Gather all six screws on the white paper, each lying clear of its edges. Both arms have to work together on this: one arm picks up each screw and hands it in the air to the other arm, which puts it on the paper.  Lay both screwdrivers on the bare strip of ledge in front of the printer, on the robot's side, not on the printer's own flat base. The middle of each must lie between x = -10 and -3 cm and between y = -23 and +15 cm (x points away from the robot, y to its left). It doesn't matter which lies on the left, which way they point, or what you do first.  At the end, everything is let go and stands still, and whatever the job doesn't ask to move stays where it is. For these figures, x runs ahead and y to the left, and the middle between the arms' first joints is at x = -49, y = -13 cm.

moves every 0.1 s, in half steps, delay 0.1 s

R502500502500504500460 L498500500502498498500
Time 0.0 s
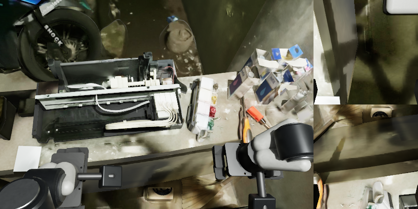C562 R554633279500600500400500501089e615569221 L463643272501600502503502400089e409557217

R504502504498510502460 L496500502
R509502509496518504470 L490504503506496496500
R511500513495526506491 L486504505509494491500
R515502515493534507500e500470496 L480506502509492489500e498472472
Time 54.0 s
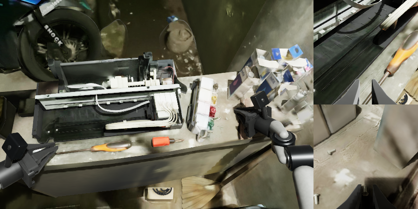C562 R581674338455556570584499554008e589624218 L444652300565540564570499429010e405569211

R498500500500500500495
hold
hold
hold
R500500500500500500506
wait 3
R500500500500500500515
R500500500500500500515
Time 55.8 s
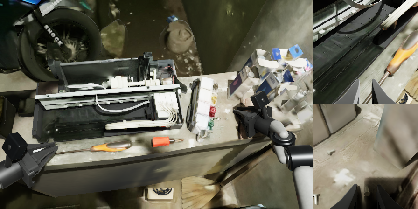C562 R580674338455556570584499554018e590624218 L444652300565540564570499429010e405569211

R504490498
R506492496
R506494496
R508496497
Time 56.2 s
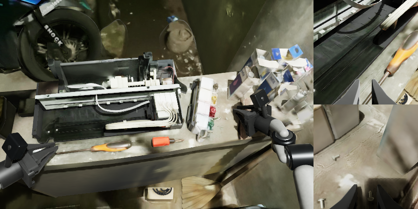C562 R579671338455556570583499555018e590624218 L444652300565540564570499429010e405569211

R508500495
R506500498
R504500498
R504500498
R504500498
R504500498
R504500498
R504500500
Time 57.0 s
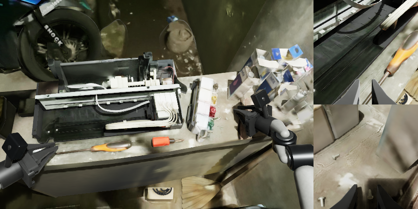C562 R580672338455556570584499555018e590624217 L444652300565540564570499429010e405569211

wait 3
R502502502
R504506502
R502506502
R502508502
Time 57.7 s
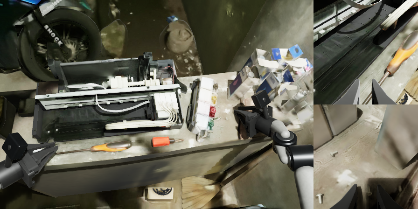C562 R581673337456557569584499554018e590624217 L444652300565540564570499429010e405569211

R500504502
hold
R498502502
R498504502
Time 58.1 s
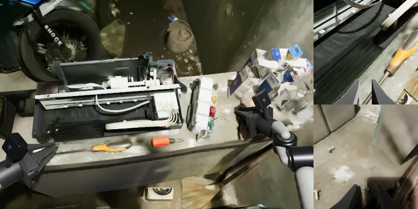C562 R581673337456557569584500554018e590624217 L444652300565540564570498429010e405569211

R498504502
R498502504
R496502504
R496502502
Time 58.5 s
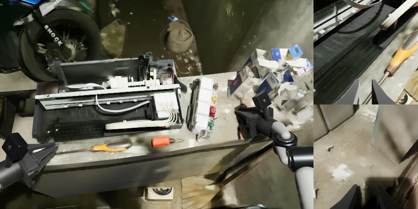C562 R582674337456557570584500554018e590624217 L444652300565540564570498429010e405569211

R496502502
R496502502
R496502502
R496502502
R496502502
R496502500
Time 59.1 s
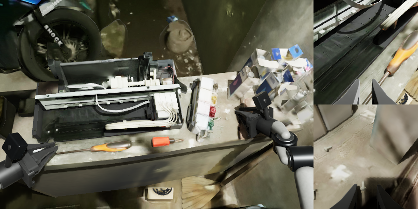C562 R582674337456556570584499554018e590624217 L444652300565540564570498429010e405569211

R496502500
R496502500
R496502500
R496502500
R496502500
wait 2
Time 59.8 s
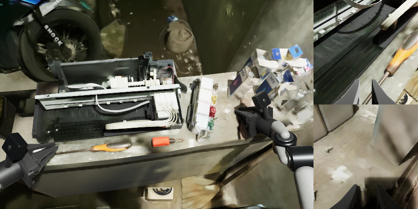C562 R582674338456556570584499554018e590624218 L444652300565540564570498429010e405569211

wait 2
R496498500
R494496500
R494496502
R496496502
R496496502
R498498500
hold
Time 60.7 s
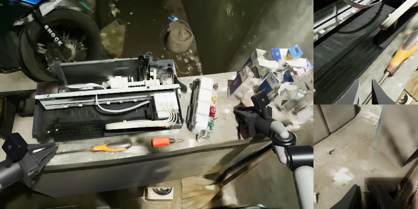C562 R581674338456556570584499554018e590624218 L444652300565540564570498429010e405569211

R500500500
R500500502
R498500502
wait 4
R500500500500500500495
R500500500500500500495
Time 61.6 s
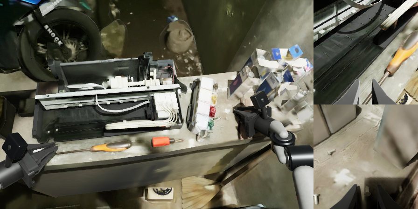C562 R581674338455556570584499554017e589624218 L444652300565540564570498429010e405569211

R502500500500500500493
R502500500500500500495
R502500500500500500495
R504500500500500500495
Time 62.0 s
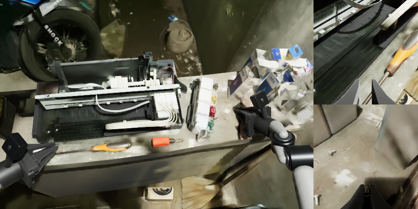C562 R580674338455556570584499555005e589624218 L444652300565540564570498429010e405569211

hold
hold
hold
R502502498500502500506
R502502498
hold
R500496502
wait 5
R500500500500500500515
R500500500500500500515
R500500500500500500509
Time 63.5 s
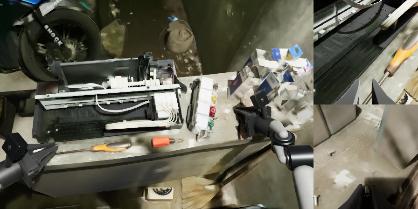C562 R580674338455556570584499554013e589624218 L444652300565540564570498429010e405569211

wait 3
R502498500
R502496500
R500494498
R502490498
R504490498
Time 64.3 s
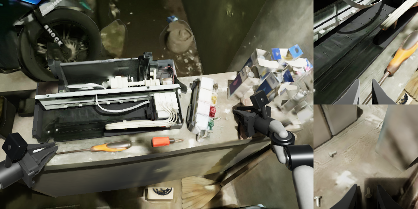C562 R580673338455556570584499555018e589625218 L444652300565540564570498429010e405569211

R504490498
R504492498
R504494498
R504496498
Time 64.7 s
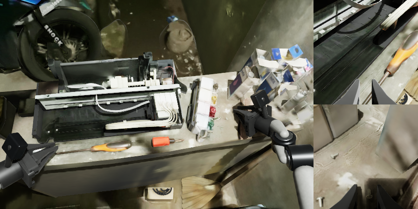C562 R580672338455556570584499555018e590625217 L444652300565540564570498429010e405569211

R502496498
R502496498
R502496500
R504498500
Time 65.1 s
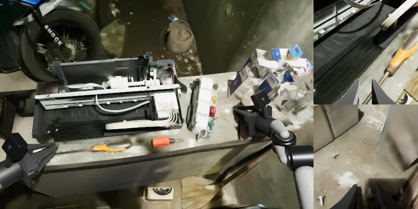C562 R580672337455556570584499555018e590625217 L444652300565540564570498429010e405569211

R504496500
R504498500
R504498500
R502496500
hold
R502498500
hold
R502496500
R502496500
hold
R502496500
R502496500
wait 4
R500504502
R500508504
R500508504
